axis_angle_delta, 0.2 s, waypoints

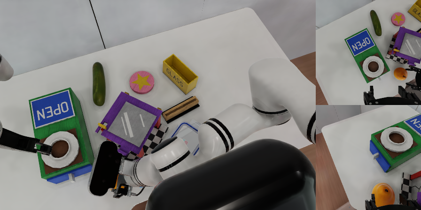R 223 118 101, 21 36 -91, 86 -50 0, 63. L 307 250 291, 8 -4 -100, -50 -87 0, 63. Camera 99 56 767, 38 -15 -91, -36 -93 0

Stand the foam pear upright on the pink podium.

right position: 0.6 1.1 -2.2; rotation: 0.54 -0.24 0.81 0.2; gripper: 6.3
left position: 0.0 0.0 0.0
